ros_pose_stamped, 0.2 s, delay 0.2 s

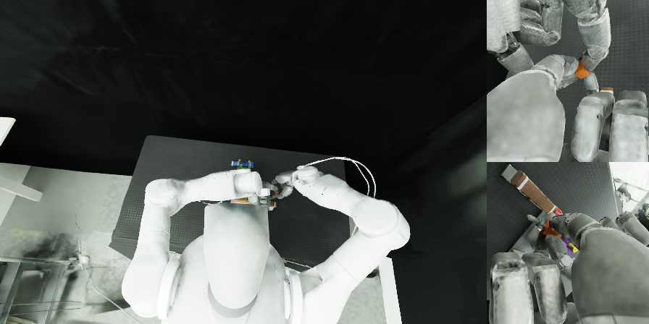R 397 -154 201, -43 19 -88, -89 -26 38, 9, tips -38 -88 191, -36 -102 191, -21 -77 97, -3 -80 91, 17 -87 79. L 400 -155 200, 18 -94 -30, -51 17 -84, 14, tips -41 89 191, -40 109 191, -20 80 100, 0 82 92, 19 85 84. Camera 52 -12 1242, 43 2 -90, 10 -99 2
right_pose: {position: {x: 0.3971, y: -0.1536, z: 0.2007}, orientation: {x: 0.759, y: -0.604, z: -0.235, w: 0.061}}
right_gripper: {position: 0.0093}
right_thumb: {thumb_x: -0.0381, thumb_y: -0.0877, thumb_z: 0.1914}
right_index: {index_x: -0.0357, index_y: -0.1022, index_z: 0.1908}
right_middle: {middle_x: -0.0213, middle_y: -0.0767, middle_z: 0.0972}
right_ring: {ring_x: -0.0029, ring_y: -0.0801, ring_z: 0.0914}
right_little: {little_x: 0.0171, little_y: -0.0867, little_z: 0.0793}
left_pose: {position: {x: 0.3998, y: -0.1550, z: 0.2001}, orientation: {x: 0.268, y: -0.761, z: 0.585, w: 0.086}}
left_gripper: {position: 0.0139}
left_thumb: {thumb_x: -0.0411, thumb_y: 0.0889, thumb_z: 0.1909}
left_index: {index_x: -0.0398, index_y: 0.1092, index_z: 0.1914}
left_middle: {middle_x: -0.0202, middle_y: 0.0796, middle_z: 0.1004}
left_ring: {ring_x: -0.0001, ring_y: 0.0819, ring_z: 0.0915}
left_little: {little_x: 0.0190, little_y: 0.0853, little_z: 0.0840}

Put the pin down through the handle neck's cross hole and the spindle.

right_pose: {position: {x: 0.3965, y: -0.1533, z: 0.2002}, orientation: {x: 0.759, y: -0.604, z: -0.235, w: 0.062}}
right_gripper: {position: 0.0000}
right_middle: {middle_x: -0.0214, middle_y: -0.0768, middle_z: 0.0970}
left_pose: {position: {x: 0.3995, y: -0.1554, z: 0.1990}, orientation: {x: 0.265, y: -0.763, z: 0.583, w: 0.086}}
left_gripper: {position: 0.0000}
left_thumb: {thumb_x: -0.0401, thumb_y: 0.0910, thumb_z: 0.1896}
left_index: {index_x: -0.0392, index_y: 0.1068, index_z: 0.1902}
left_ring: {ring_x: 0.0000, ring_y: 0.0819, ring_z: 0.0916}
left_little: {little_x: 0.0189, little_y: 0.0854, little_z: 0.0839}
